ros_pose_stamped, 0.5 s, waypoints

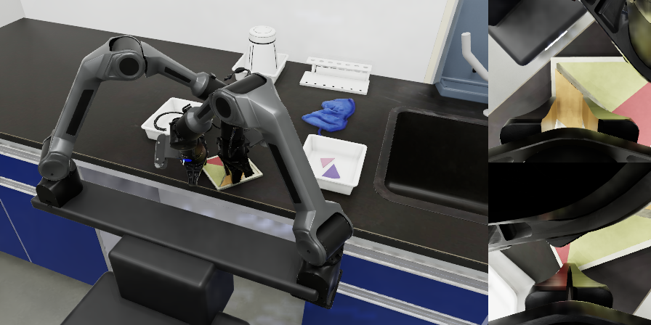R 267 92 21, 56 14 -81, -77 -25 -58, 0. L 252 -12 19, 0 0 -100, 63 78 0, 28. Camera -515 -365 730, 72 30 -62, 39 -92 0
right_pose: {position: {x: 0.2675, y: 0.0918, z: 0.0213}, orientation: {x: -0.767, y: 0.564, z: -0.194, w: 0.235}}
right_gripper: {position: 0.0000}
left_pose: {position: {x: 0.2518, y: -0.0118, z: 0.0193}, orientation: {x: -0.335, y: -0.942, z: -0.001, w: 0.000}}
left_gripper: {position: 0.0283}

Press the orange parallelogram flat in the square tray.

right_pose: {position: {x: 0.2661, y: 0.0901, z: 0.0182}, orientation: {x: -0.770, y: 0.564, z: -0.193, w: 0.229}}
left_pose: {position: {x: 0.2531, y: -0.0114, z: 0.0260}, orientation: {x: -0.335, y: -0.942, z: -0.001, w: 0.000}}
left_gripper: {position: 0.0433}
